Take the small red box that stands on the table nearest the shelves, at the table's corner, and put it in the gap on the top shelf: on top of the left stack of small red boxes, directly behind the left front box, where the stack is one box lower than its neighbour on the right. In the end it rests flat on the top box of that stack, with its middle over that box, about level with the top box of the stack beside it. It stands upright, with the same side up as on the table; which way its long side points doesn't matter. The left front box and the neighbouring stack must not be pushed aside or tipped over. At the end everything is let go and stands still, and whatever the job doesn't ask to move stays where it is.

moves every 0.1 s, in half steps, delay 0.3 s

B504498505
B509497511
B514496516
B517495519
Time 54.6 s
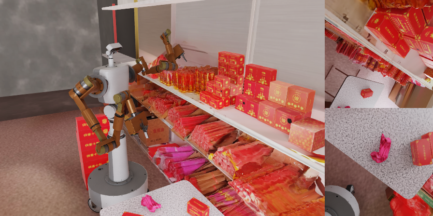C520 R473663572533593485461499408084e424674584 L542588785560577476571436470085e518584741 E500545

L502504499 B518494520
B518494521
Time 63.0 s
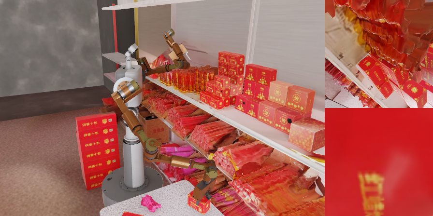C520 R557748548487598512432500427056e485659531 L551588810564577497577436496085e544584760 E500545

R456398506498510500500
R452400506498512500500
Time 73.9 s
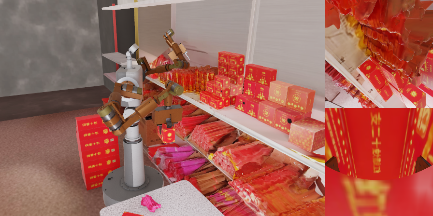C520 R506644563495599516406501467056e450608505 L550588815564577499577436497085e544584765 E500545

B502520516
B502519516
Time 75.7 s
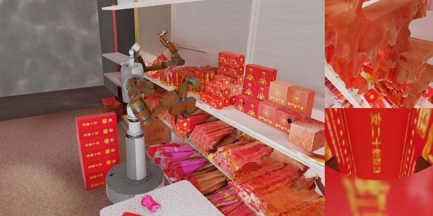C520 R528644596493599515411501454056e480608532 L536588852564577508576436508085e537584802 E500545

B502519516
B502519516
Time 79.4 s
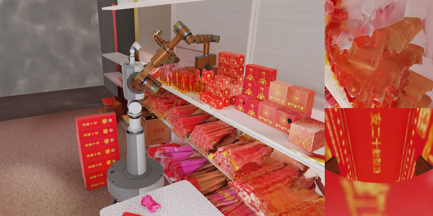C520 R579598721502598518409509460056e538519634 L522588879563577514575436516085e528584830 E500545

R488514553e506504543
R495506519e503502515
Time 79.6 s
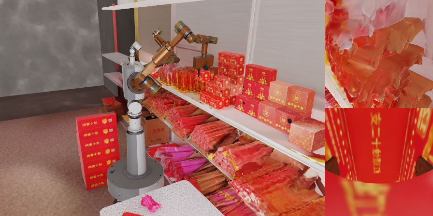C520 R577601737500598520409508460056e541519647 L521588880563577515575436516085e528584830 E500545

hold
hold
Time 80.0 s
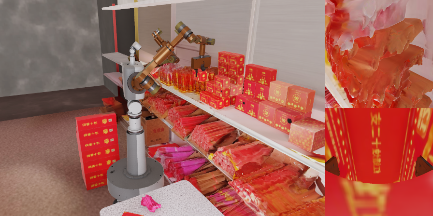C520 R575604747499598521409508459056e542519656 L521588880562577515575436516085e527584830 E500545

R509500506e507506504
R535502518e517516523
R564506534e528528546
R583514542e535542562
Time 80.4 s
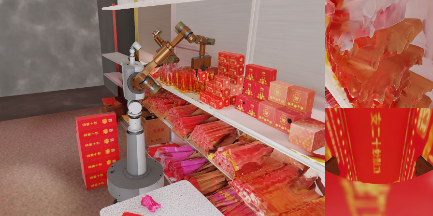C520 R575604747499598521409508459056e543520656 L521588880562577515575436516085e527584830 E500545

R590520546e539552571
R587526543e537558570
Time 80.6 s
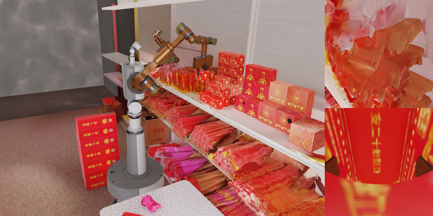C520 R581603749500598521409508460056e545522659 L521588880562577515575436516085e527584830 E500545

R576528536e532558563
R559526528e525550551
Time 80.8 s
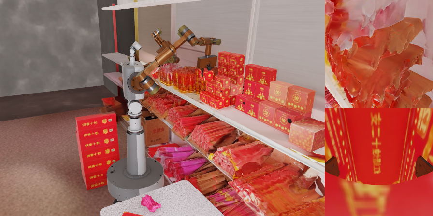C520 R590605753500598521409509460056e548527665 L521588880563577515575436516085e528584830 E500545

R535520516e515532530
R513508507e506512512
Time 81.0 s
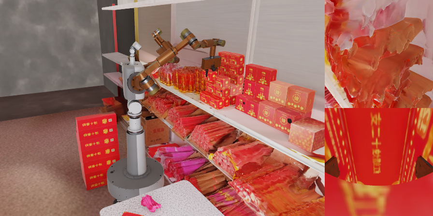C520 R599607757500598521409509460056e552533672 L521588880563577515575436516085e528584830 E500545

hold
hold
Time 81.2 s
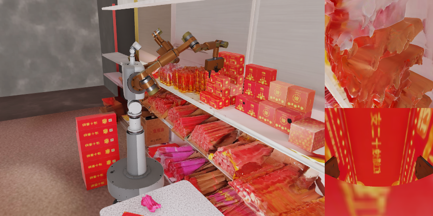C520 R604610760500598521409508460056e554537677 L521588880563577515575436516085e528584830 E500545

hold
hold
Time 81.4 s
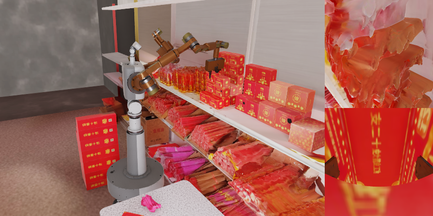C520 R605611761499598521409508459056e555538679 L521588880562577515575436516085e528584830 E500545

R500502500
R498504500
R500504500
R500504500
R500506500
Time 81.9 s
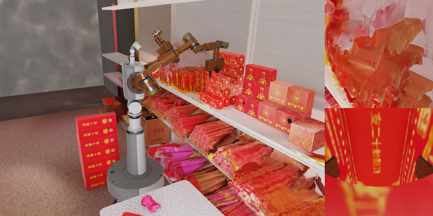C520 R605611761499598521409508459056e555538679 L521588880562577515575436516085e527584830 E500545

R500506500e508510492
R500506500e510510492
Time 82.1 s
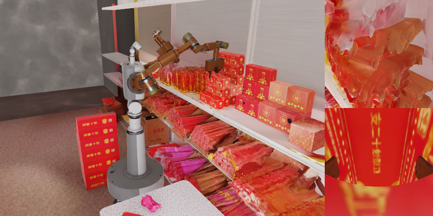C520 R605611761499598521409508459056e555538679 L521588880562577515575436516085e527584830 E500545

R500504500
hold
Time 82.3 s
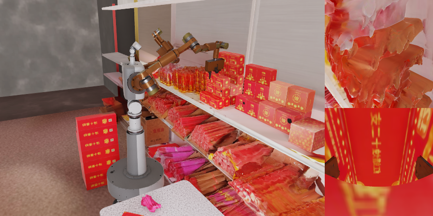C520 R605612761499598521409508459056e555539678 L521588880562577515575436516085e527584830 E500545

R500504500
R500504500
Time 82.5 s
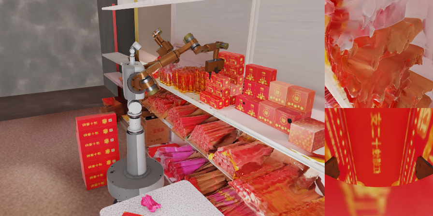C520 R605612761499598521409508459056e556540678 L521588880562577515575436516085e527584830 E500545

R500504500
R500506500
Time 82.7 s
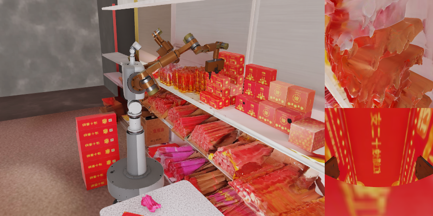C520 R605613761499598521409508459056e556540678 L521588880562577515575436516085e527584830 E500545

R500506500
R502506500
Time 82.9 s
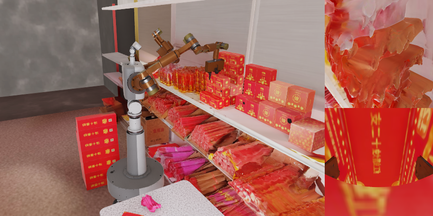C520 R605613761499598521409508459056e556540678 L521588880562577515575436516085e527584830 E500545

R502506500
R500504500
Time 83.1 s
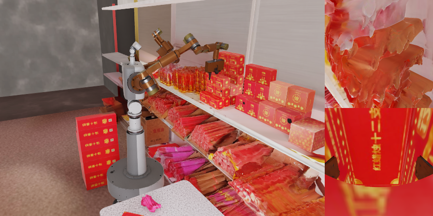C520 R605613761499598521409508459056e556540677 L521588880562577515575436516085e527584830 E500545

R500500500
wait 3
R500500500500500500529
R500500500500500500529
R500500500500500500514
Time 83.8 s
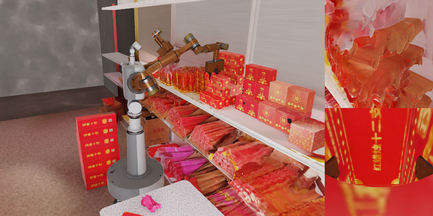C520 R605614761499598521409508459056e557540677 L521588880562577515575436516085e527584830 E500545

hold
hold
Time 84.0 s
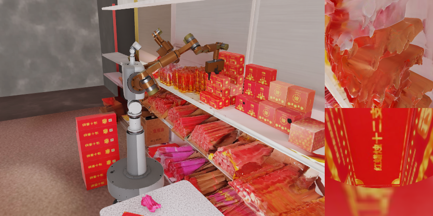C520 R605614761499598521409508459077e557540677 L521588880562577515575436516085e527584830 E500545

hold
R501484496
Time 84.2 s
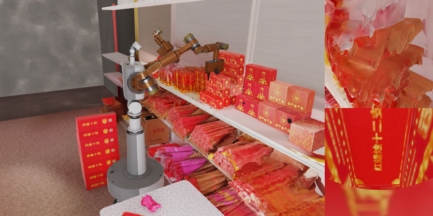C520 R605614761499598521409508459084e557540677 L521588880562577515575436516085e527584830 E500545

R499470494
R500450490
R501434488
R487426485
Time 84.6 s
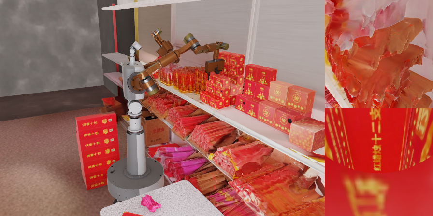C520 R605612760499598521409508459084e556540677 L521588880562577515575436516085e527584830 E500545

R476426480
R467438482
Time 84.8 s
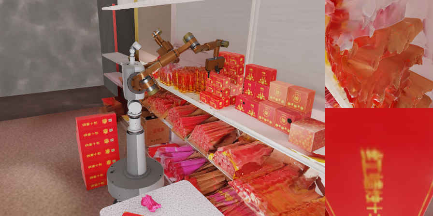C520 R605606759499598521409508459084e555538677 L521588880562577515575436516085e527584830 E500545

R465452484
R470466489
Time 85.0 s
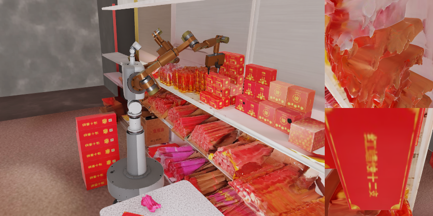C520 R603599757499598521409508459084e553535676 L521588880562577515575436516085e527584830 E500545

R478474491
R489488495
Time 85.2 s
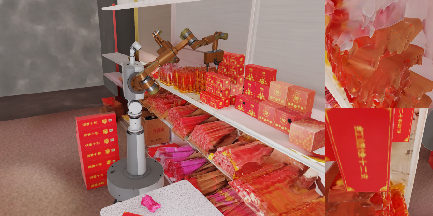C520 R600593755499598521409508459084e551531673 L521588880562577515575436516085e527584830 E500545

R496496499
hold
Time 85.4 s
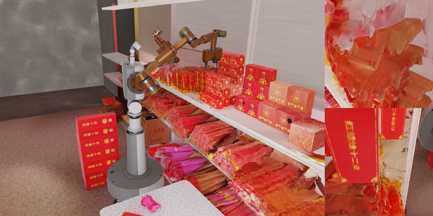C520 R597589754500598521409508459084e549529671 L521588880562577515575436516085e527584830 E500545

hold
hold
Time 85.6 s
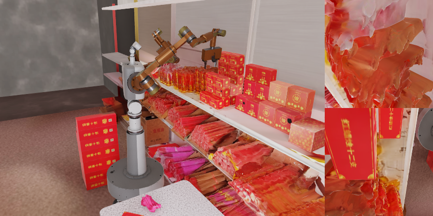C520 R596588754500598521409508459084e548528670 L521588880562577515575436516085e527584830 E500545

hold
hold
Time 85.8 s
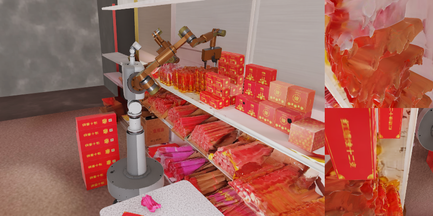C520 R596588754500598521409508459084e548528670 L521588880562577515575436516085e527584830 E500545

hold
hold
